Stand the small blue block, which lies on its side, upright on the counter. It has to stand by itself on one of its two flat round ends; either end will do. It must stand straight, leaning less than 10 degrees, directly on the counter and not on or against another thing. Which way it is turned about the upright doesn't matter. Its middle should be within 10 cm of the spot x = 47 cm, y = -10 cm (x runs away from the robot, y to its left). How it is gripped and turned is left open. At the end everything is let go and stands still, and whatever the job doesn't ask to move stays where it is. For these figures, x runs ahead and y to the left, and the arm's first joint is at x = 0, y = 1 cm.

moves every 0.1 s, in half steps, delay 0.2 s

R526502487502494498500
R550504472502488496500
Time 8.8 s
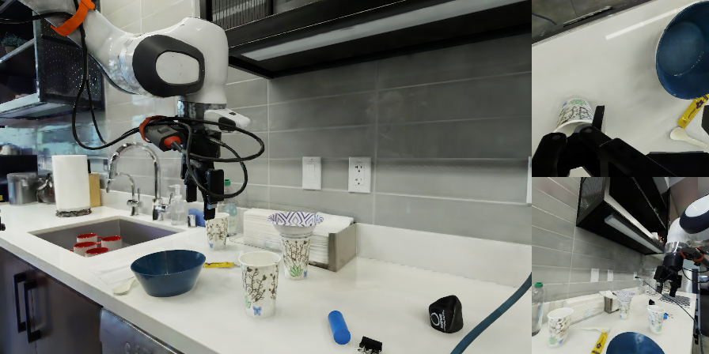C506 R466535402489597522443476579089e400440297

R595508449505478491500
R631512431508470487500
R654516422510464483500
R665518421510460481500
R666524425510454481500
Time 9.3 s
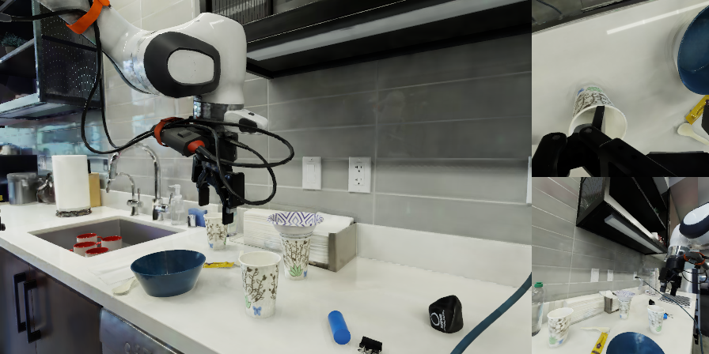C506 R480537393490596525434475571089e403440298

R665528431511452479500
R666538441513446477500
R665546447515444478500
R662564457517436474500
R659580465518430470500
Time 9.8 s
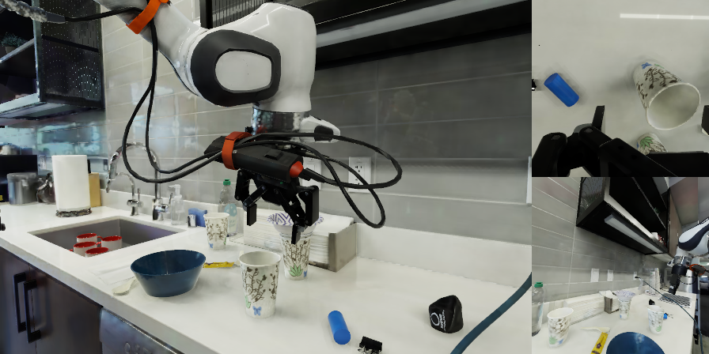C506 R508543377494595530413480546089e413441303

R639602482518424468500
R619618498518420466500
R587612514515436472500
R562602523511452477500
R544562523506472485500
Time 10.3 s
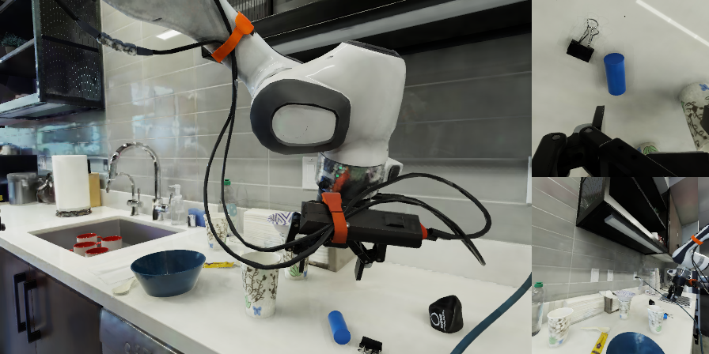C506 R527558371494592539401491506089e428444315

R532526522505484491500
R526500517505492493500
R523488511505496493500
R519486506505498495500
R517488506505498495500
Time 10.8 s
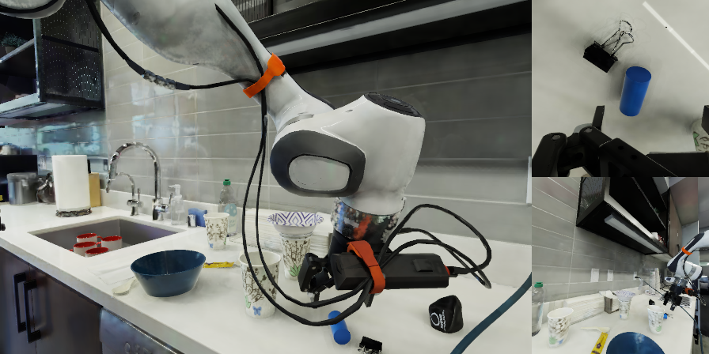C506 R531570374494591540401497490089e436449323

R513492506
R510496503
R504500502
hold
hold
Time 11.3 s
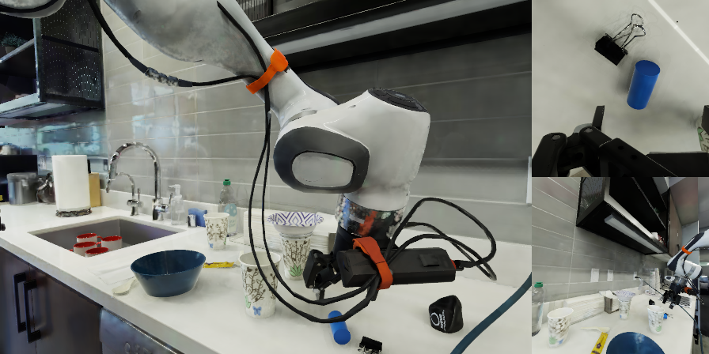C506 R534568374495591542401500489089e437449323

hold
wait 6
R499520508
R500542516
R497566526
R496582532
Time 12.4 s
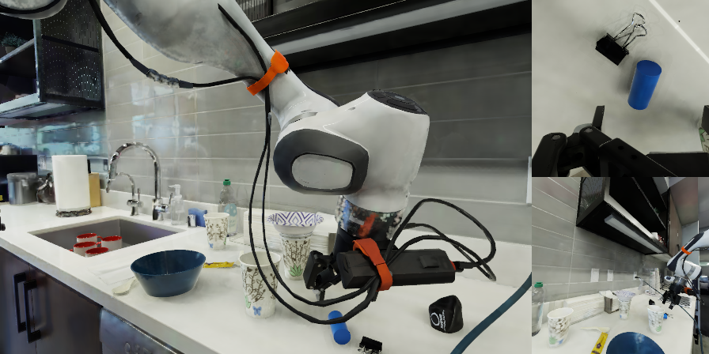C506 R534570375496590542401500489089e438450324

R496578530
R501566526
R504544521
R508526515
R507512509
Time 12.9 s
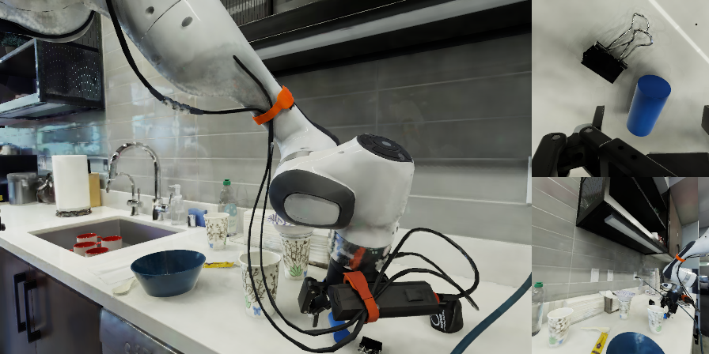C506 R532583380495591542401500489089e442454329

R507502505
R506498503
R506496503
R504496502500500500460
R504498502500500500460
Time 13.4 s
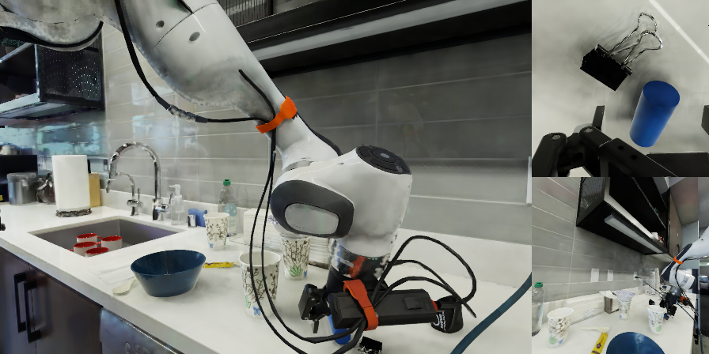C506 R533586381495591542401500489089e444456331

R502498502500500500460
R500500502500500500460
R500500500500500500460
R500500500500500500460
R500500500500500500460
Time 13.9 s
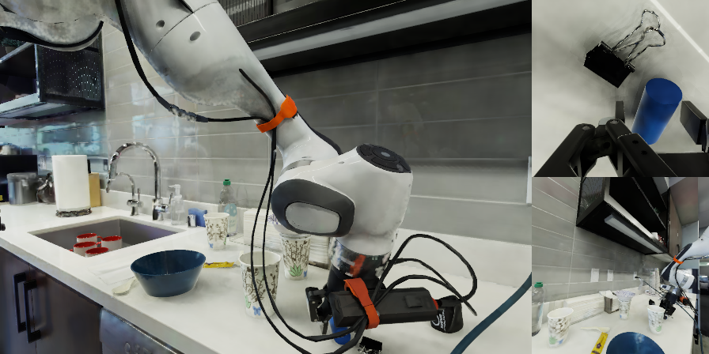C506 R533585382496591542401500489047e444456331

R500500500500500500463
R500500500500500500471
R500500500500500500471
R500500500500500500471
hold
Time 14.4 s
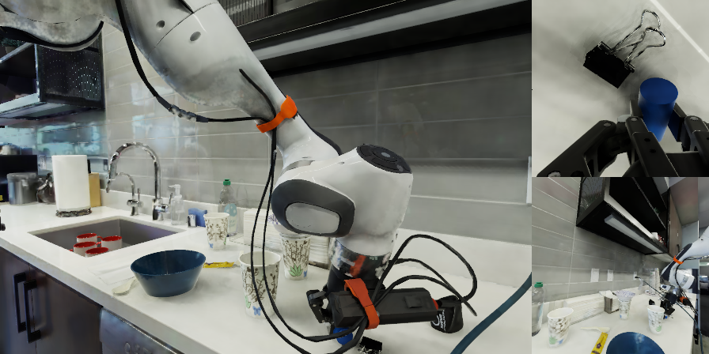C506 R533585382496591542401500489030e443456331

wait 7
R494484497496502503490
R491468493491506505490
R481452488474516515490
R470440482457526523490
R458434481446534530490
R452436478442538533490
R451446472440542533490
R454456462436542533490
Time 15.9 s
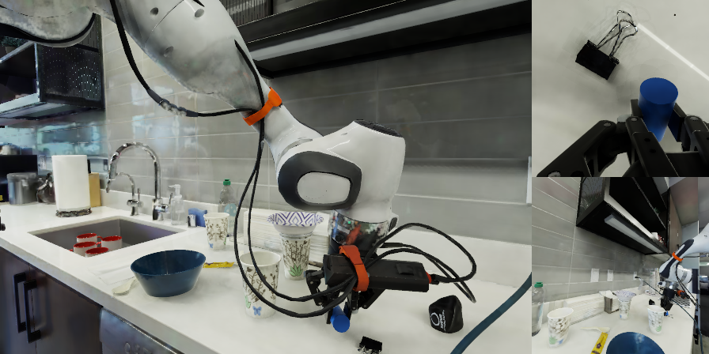C506 R531579380490596525401489501030e441455331

R457464457434542532490
R463474455430542532490
R467482456428542532490
R469488458428542532490
R471494458426540529490
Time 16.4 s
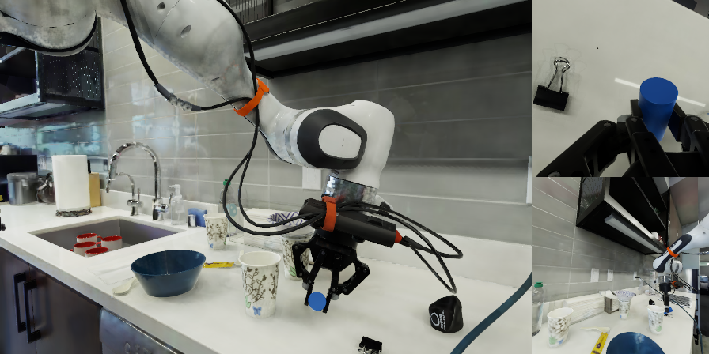C506 R520571376468595493410472534030e441458337

R472496460424540529490
R474498461424538529490
R476500463424538529490
R480504463424538529490
R484506466424538529490
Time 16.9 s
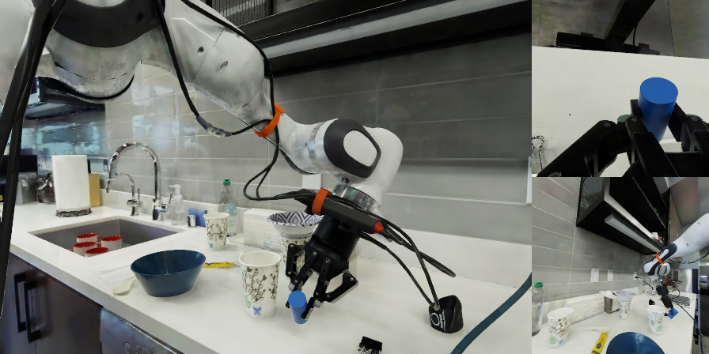C506 R511571371444577469428474564030e450472347

R489510473430536526490
R490512483437534525490
R495508491448528518490
R498504496456522515490
R504494502469514508490
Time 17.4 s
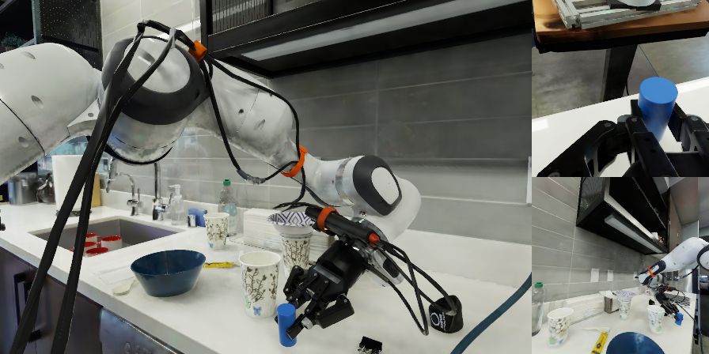C506 R506575365424550459447490584030e461492353

R505486505477508503490
R505480507484504498490
R503476508486504496490
R499474508488504497490
R497476506488504499490
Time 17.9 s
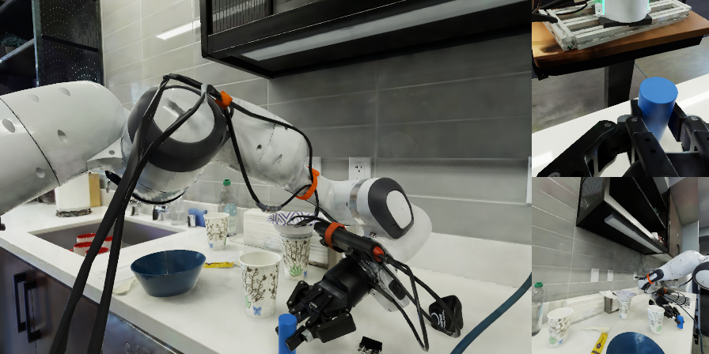C506 R507578364420543458451495587030e466503352

R498482502492504499490
R500492500494502499490
hold
hold
hold
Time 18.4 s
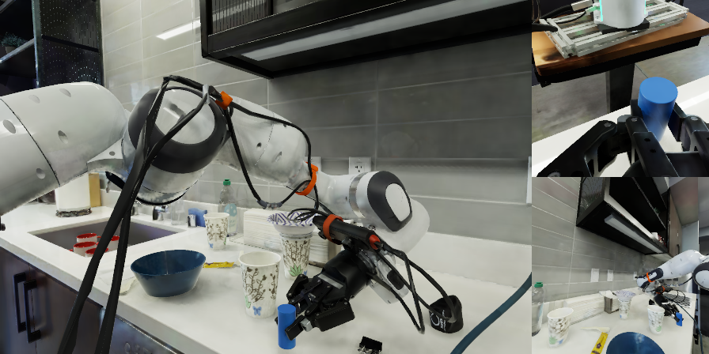C506 R507574365420542457453500588030e467504352

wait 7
R498508500
R498514500
R498520500
R500526500
R500528500
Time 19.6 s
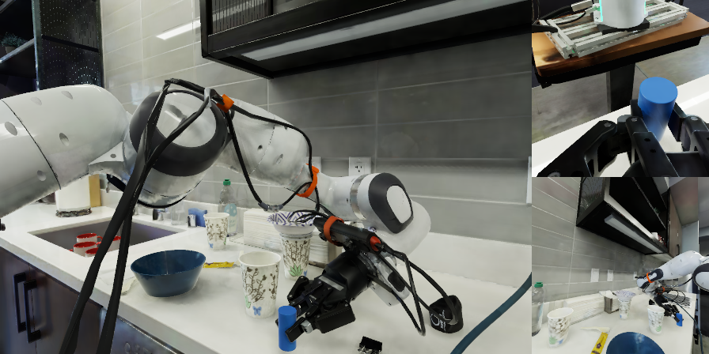C506 R507575365420541457453500588030e467505352

R502530500
R504530500
R506524501
R508520503
R508516503
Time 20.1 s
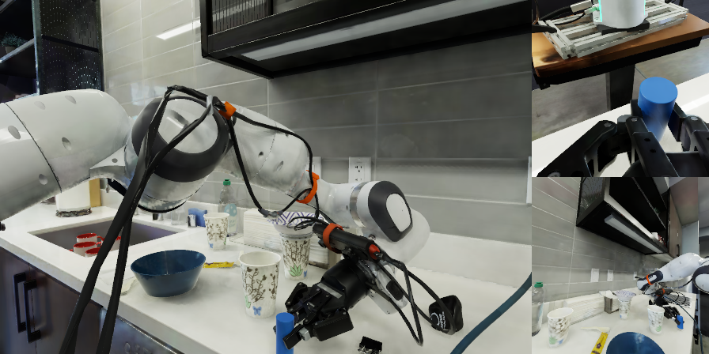C506 R506578365419540457453500588030e467506352

R508514503
R508514503
R508514503
R506512503
R504508502
R502506502
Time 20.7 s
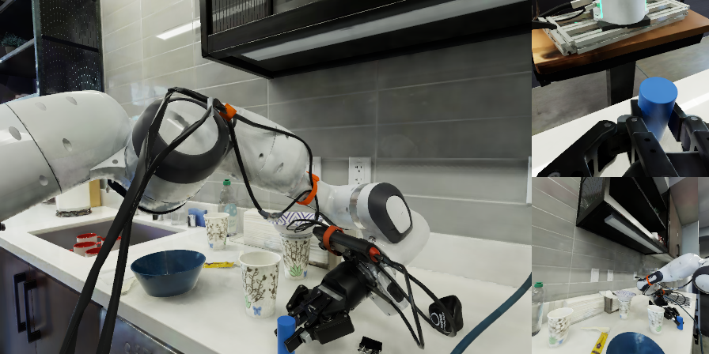C506 R507580365420541457453501588030e467507352

hold
hold
R500502500500500500528
R500502500500500500528
R500502500500500500528
